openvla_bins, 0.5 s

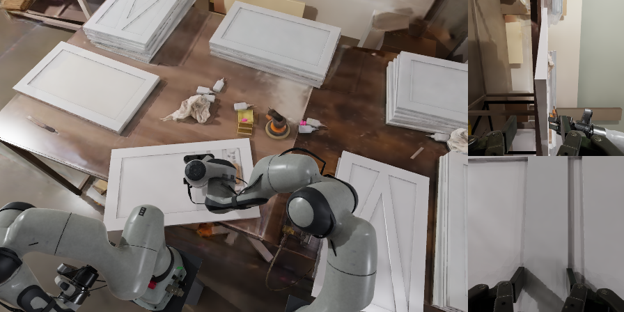R -142 115 1277, -4 19 98, 99 -9 5, 53. L -506 355 1166, 45 -79 42, 0 -47 -88, 56. Camera 1203, 0 -47 -88

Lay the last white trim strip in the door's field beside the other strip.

128 126 129 128 128 128 192 128 128 128 128 128 128 159
